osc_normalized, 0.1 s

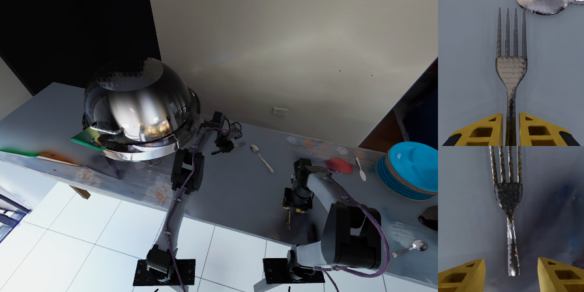R 214 -262 56, -3 -2 -100, -29 -96 3, 36. L 543 -25 39, 24 -52 -82, -88 -46 4, 8. Camera -115 68 850, 63 -3 -77, -2 -100 3

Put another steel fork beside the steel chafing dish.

[0.000, 0.000, 0.000, 0.000, 0.000, 0.000, 0.24, 0.004, 0.001, 0.002, 0.001, 0.003, -0.001, 1.00]
